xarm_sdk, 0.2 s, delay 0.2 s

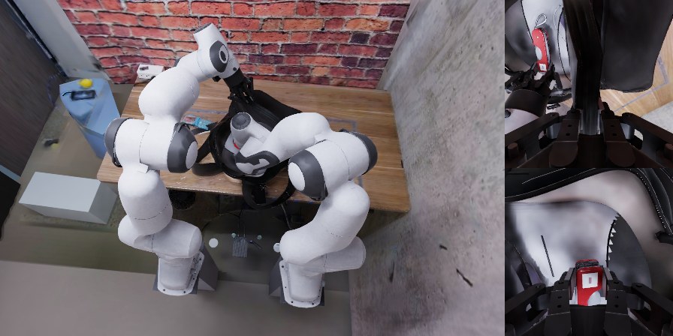R 456 11 113, 19 -9 -98, -76 61 -20, 31. L 573 27 329, -15 -49 -86, 79 -58 20, 14. Camera -196 -33 1206, 47 2 -88, 8 -100 2
right.set_servo_cartesian([455.7, 11.5, 113.2, -168.2, 3.1, -128.0])
right.set_gripper_position(311)
left.set_servo_cartesian([572.8, 26.7, 329.1, 167.2, 28.3, 47.7])
left.set_gripper_position(136)

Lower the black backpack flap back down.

right.set_servo_cartesian([461.9, 18.7, 92.9, -169.1, 4.0, -127.8])
right.set_gripper_position(1)
left.set_servo_cartesian([573.1, 25.5, 327.1, 166.6, 28.6, 47.0])
left.set_gripper_position(1)
